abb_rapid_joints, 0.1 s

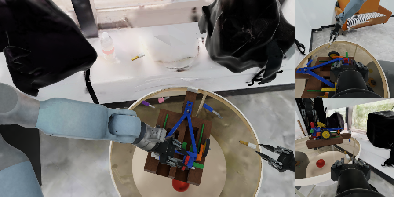R joints -165 -44 80 41 93 38 -66, 565 -279 79, 24 86 -45, 96 -26 2, 32. L joints -48 -42 99 -116 -75 14 15, 382 -24 196, 9 -70 -71, -99 -13 0, 36. Camera 129 17 1232, 37 15 -92, 39 -92 0
T_ROB_R: MoveAbsJ [-164.8,-44.5,80.2,40.7,93.3,37.9,-66.1], vmax, fine, tool0;
T_ROB_R: g_MoveTo 32.4;
T_ROB_L: MoveAbsJ [-48.1,-42.0,98.5,-116.2,-74.8,14.3,14.7], vmax, fine, tool0;
T_ROB_L: g_MoveTo 36.0;

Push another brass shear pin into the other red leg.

T_ROB_R: MoveAbsJ [-165.4,-45.1,80.3,40.2,93.5,38.1,-65.8], vmax, fine, tool0;
T_ROB_R: g_MoveTo 32.3;
